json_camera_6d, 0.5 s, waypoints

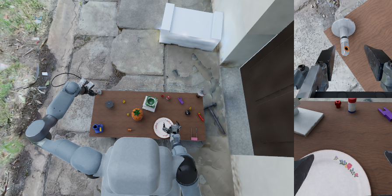R 188 192 1303, -9 -59 80, 99 -11 3, 101. L -447 -46 1367, 20 6 98, 81 55 -20, 43. Camera 1529, 0 -31 -95
{"right": {"position": [0.188, 0.192, 1.303], "rotation": [-0.070, -0.800, -0.596, 0.994, -0.107, 0.027], "gripper": 0.101}, "left": {"position": [-0.447, -0.046, 1.367], "rotation": [0.549, -0.834, -0.056, 0.812, 0.548, -0.200], "gripper": 0.043}}

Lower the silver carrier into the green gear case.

{"right": {"position": [0.188, 0.192, 1.303], "rotation": [-0.070, -0.800, -0.596, 0.994, -0.107, 0.027], "gripper": 0.101}, "left": {"position": [-0.454, -0.051, 1.373], "rotation": [0.562, -0.826, -0.041, 0.804, 0.557, -0.207], "gripper": 0.041}}
